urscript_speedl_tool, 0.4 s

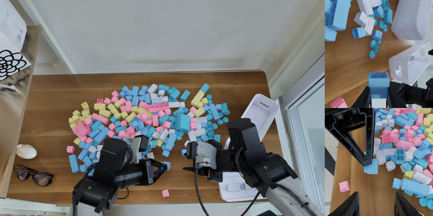R 65 704 144, -81 58 9, 8 -5 100, 36. L -12 738 135, 74 61 28, 65 -75 -9, 18. Camera 865, -1 92 40, 100 1 0

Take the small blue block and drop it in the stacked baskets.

speedl(in_tool([0.000, -0.001, 0.022, 0.00, 0.02, -0.02]), a=5) # right
rq_move(160) # right
speedl(in_tool([0.001, 0.022, 0.015, -0.11, 0.05, -0.14]), a=5) # left
rq_move(242) # left
